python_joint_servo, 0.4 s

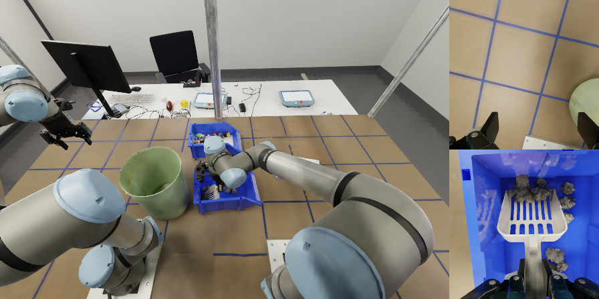R joints 120 -88 118 -119 -92 -65, 326 -35 141, -1 -4 -100, 100 8 -1, 21. L joints -49 -79 -94 -96 90 26, 399 543 379, 0 0 -100, 25 -97 0, 88. Camera -100 -70 917, 65 2 -76, -1 -100 -3
right.servo_j([2.101, -1.532, 2.056, -2.081, -1.606, -1.127])
right.gripper.move(0.021)
left.servo_j([-0.862, -1.387, -1.634, -1.680, 1.576, 0.461])
left.gripper.move(0.088)

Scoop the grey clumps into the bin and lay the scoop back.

right.servo_j([2.098, -1.525, 2.064, -2.115, -1.566, -1.130])
right.gripper.move(0.000)
